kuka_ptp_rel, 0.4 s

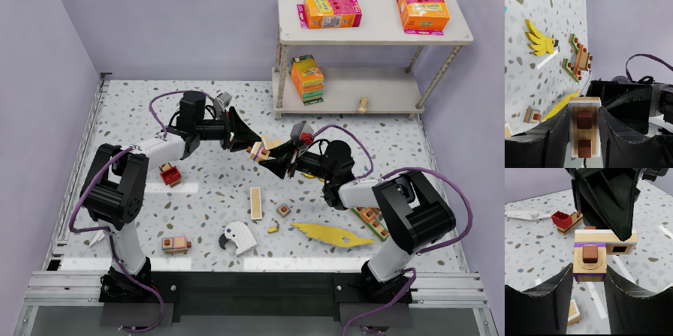R joints 26 96 33 65 -45 6, 315 -23 165, 34 94 3, 94 -34 -7, 31. L joints -21 107 65 14 54 -61, 363 4 171, 21 -94 -27, -4 -29 96, 31. Camera -170 15 961, 49 0 -87, 0 -100 1

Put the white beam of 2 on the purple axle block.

R: PTP_REL {A1 -0.36, A2 -0.06, A3 -0.46, A4 -1.04, A5 -0.06, A6 -0.11}
R: GRIP(0.0)
L: PTP_REL {A1 0.72, A2 -0.03, A3 0.55, A4 -0.17, A5 0.03, A6 0.02}
L: GRIP(0.0)
